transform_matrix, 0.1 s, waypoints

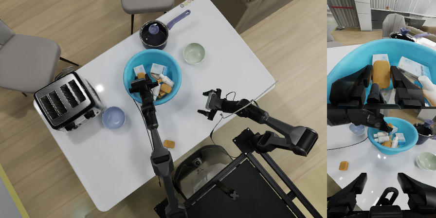R 348 -143 183, 57 39 -72, 57 -82 1, 75. L 663 15 106, 82 -36 -45, -39 -92 4, 40. Camera 299 137 1258, 13 -10 -99, -61 -80 0
right matrix: 0.588 0.573 0.571 0.348 0.423 -0.820 0.387 -0.143 0.689 0.014 -0.725 0.183; gripper: 0.075
left matrix: 0.424 -0.387 0.819 0.663 -0.142 -0.921 -0.362 0.015 0.894 0.037 -0.446 0.106; gripper: 0.040

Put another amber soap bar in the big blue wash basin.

right matrix: 0.619 0.560 0.550 0.352 0.412 -0.828 0.380 -0.144 0.668 -0.008 -0.744 0.167
left matrix: 0.316 -0.387 0.866 0.671 -0.131 -0.922 -0.364 0.015 0.940 0.002 -0.342 0.137; gripper: 0.034
